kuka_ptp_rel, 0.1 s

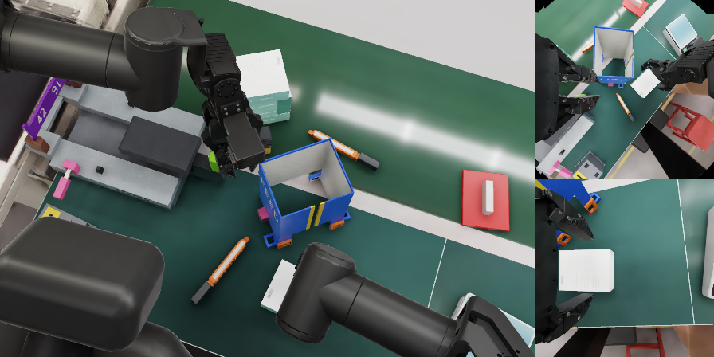R joints -59 -66 86 -146 146 -85 -23, 235 -247 44, 1 0 -100, -99 11 -1, 108. L joints 76 159 79 -102 27 25 -73, 378 -51 247, -20 -17 -96, -64 77 0, 28. Camera 51 -217 1200, 32 11 -94, 34 -94 0

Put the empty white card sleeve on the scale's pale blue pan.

R: PTP_REL {A1 0.36, A2 0.31, A3 0.52, A4 0.80, A5 0.54, A6 0.64, A7 0.32}
R: GRIP(107.9)
L: GRIP(29.3)
